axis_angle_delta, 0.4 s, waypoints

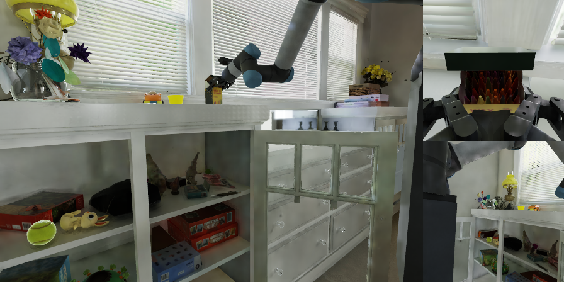R 819 -448 480, 85 -15 -50, -18 -98 0, 71. Camera 120 539 349, 59 -80 -11, -81 -59 -2

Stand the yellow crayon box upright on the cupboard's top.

position: 0.1 -0.1 -1.6; rotation: 0.98 0.21 -0.01 0.1; gripper: 8.5
